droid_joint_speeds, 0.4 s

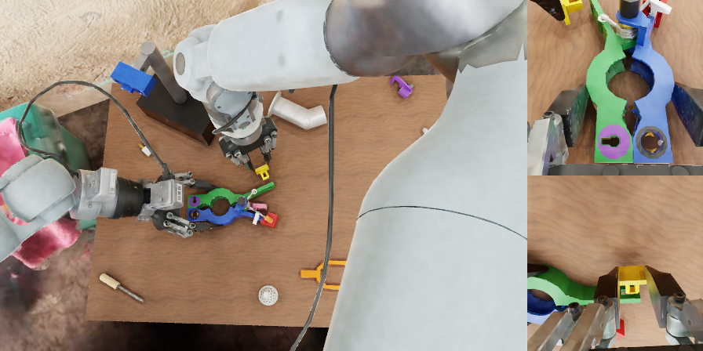R joints 19 75 -103 77 146 -40 35, 389 -94 131, -16 -8 -98, 43 -90 0, 23. L joints 53 -55 19 -83 -3 4 43, 318 -19 113, 5 -76 -64, -100 -7 0, 63. Camera 147 -199 967, 26 11 -96, 3 -99 -11

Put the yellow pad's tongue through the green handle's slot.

[0.00, 0.08, -0.12, -0.05, 0.00, 0.04, -0.12, 0.90, 0.00, 0.00, 0.00, 0.00, 0.00, 0.00, 0.00, 0.52]
